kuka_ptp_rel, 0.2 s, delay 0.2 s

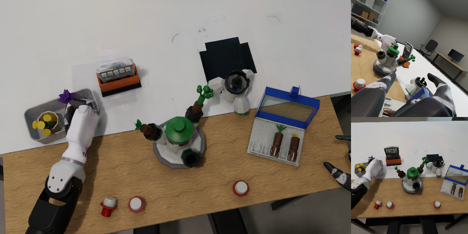R joints 14 -58 7 -28 26 -15 -24, 343 -291 218, 52 85 0, 74 -45 49, 53, tips 1 86 170, 0 154 180, -12 94 122, -29 102 125, -46 105 121. L joints -35 35 -38 14 121 7 -2, 592 264 86, 83 52 -22, 54 -84 8, 14, tips -2 110 156, -2 152 161, 11 110 106, 31 106 108, 49 108 108. Camera 181 63 1005, 34 -5 -94, -15 -99 0

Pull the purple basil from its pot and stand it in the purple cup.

R: PTP_REL {A1 0.01, A2 -0.08, A3 -0.07, A4 -0.13, A5 0.10, A6 0.12, A7 -0.03}
R: GRIP(57.3)
L: PTP_REL {A1 0.09, A2 -0.15, A3 0.01, A4 0.19, A5 0.18, A6 0.13, A7 0.13}
L: GRIP(0.0)
